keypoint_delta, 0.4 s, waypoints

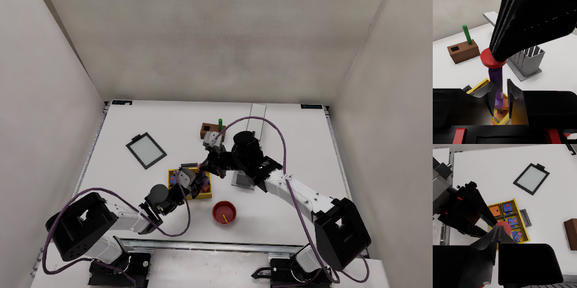R -53 746 411, -93 31 20, 21 0 98, 0. L -60 816 416, 66 0 75, 75 1 -66, 18. Camera 968, -1 83 56, 100 1 0

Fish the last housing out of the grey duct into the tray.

R502539499505515498506517498 L503487502484473512511474488
